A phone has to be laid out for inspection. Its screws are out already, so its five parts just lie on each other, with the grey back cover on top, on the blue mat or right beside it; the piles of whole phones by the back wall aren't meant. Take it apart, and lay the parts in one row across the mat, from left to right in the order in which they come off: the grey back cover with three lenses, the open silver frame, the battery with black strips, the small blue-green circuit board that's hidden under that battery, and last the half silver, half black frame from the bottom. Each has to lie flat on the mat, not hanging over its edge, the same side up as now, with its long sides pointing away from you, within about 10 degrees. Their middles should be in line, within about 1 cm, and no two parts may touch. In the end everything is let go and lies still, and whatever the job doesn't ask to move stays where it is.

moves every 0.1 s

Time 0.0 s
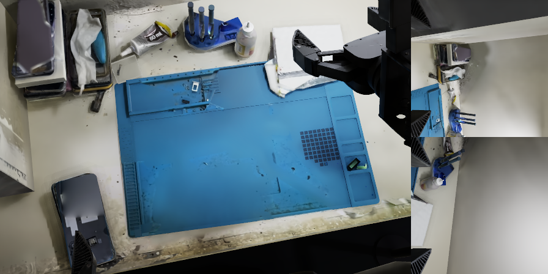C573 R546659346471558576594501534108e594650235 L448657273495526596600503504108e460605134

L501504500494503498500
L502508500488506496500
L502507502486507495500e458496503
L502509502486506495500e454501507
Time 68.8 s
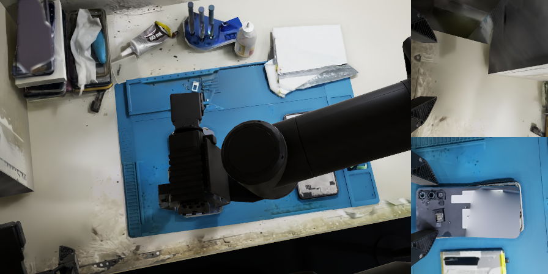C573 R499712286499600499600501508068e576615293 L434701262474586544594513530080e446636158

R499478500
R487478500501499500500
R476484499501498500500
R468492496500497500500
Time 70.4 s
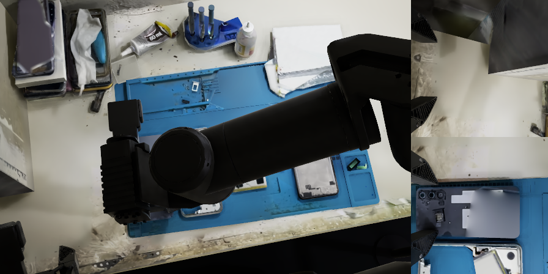C573 R478712283499600499599501514068e557615291 L434701262474586544594513530080e446636158

R499508499
R500505500
R500502499
hold
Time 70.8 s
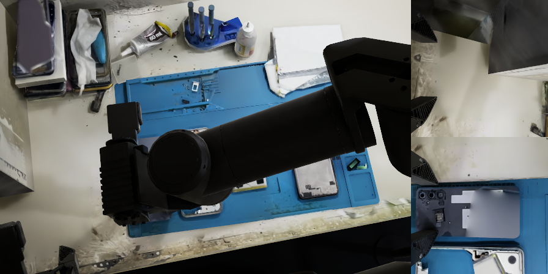C573 R478713283499600499599501514068e556616291 L434701262474586544594513530080e446636158

hold
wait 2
R501500500500499499514
R501500500500499499506
hold
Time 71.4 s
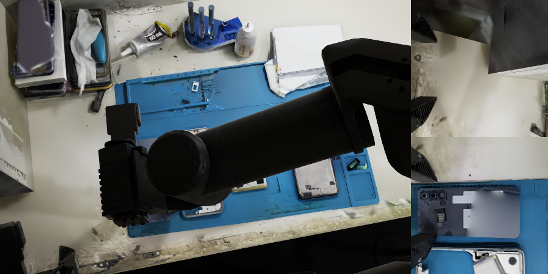C573 R478713282500600499599500515075e556616291 L434701262474586544594513530080e446636158

hold
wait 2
R500487501
R500474500
R504461501
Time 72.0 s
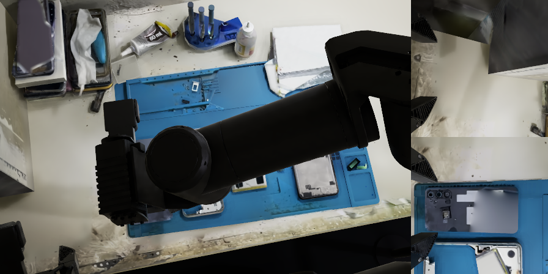C573 R479709282501600499599499515074e556614292 L434701262474586544594513530080e446636158

R511456502
R519457503501500502509
R524460502501500502509
R528462501500500501514
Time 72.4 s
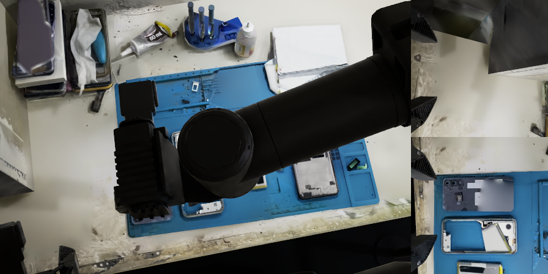C573 R488691282501600499599499515081e568607297 L434701262474586544594513530080e446636158

R527462502500500501510
R515477502500501501506e516480507
R503491502e503486504
R501498501
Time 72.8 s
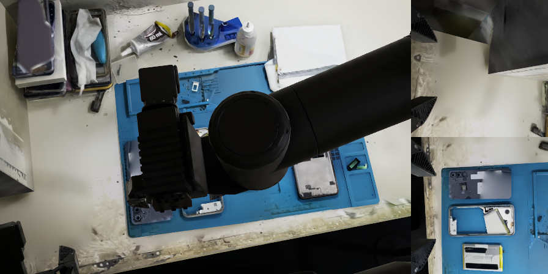C573 R493683283500600499599500514089e574601299 L434701262474586544594513530080e446636158

hold
hold
hold
hold
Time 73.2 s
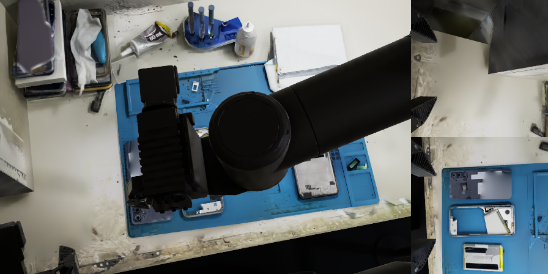C573 R493683283500600499599500514089e574601299 L434701262474586544594513530080e446636158

hold
hold
hold
hold
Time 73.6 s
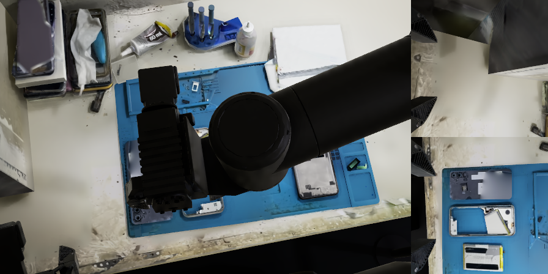C573 R493683283500600499599500514089e574601299 L434701262474586544594513530080e446636158

hold
hold
hold
hold
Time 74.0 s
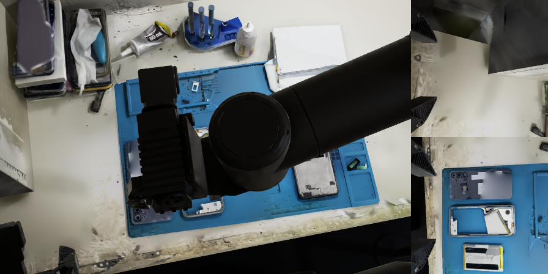C573 R493683283500600499599500514089e574601299 L434701262474586544594513530080e446636158

done
